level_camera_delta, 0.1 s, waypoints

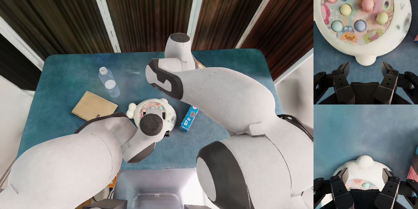R 38 759 415, -11 99 -10, 90 5 -43, 64. L -23 800 198, 0 99 15, 100 0 -3, 62. Camera 869, -2 91 41, 100 2 0

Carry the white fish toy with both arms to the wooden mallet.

R495523508499498494499 L500502498500500500501
